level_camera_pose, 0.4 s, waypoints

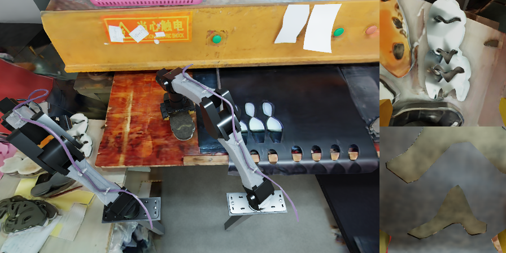R -70 814 549, 0 100 3, 96 -1 28, 93. L -573 755 448, -13 90 42, 95 -1 31, 93. Camera 970, -2 86 51, 100 2 0
R483703387500600503596499528093 L357689362487590542595499531093

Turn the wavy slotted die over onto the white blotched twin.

R483703387499600504596499528093 L356690362488590542595498532093
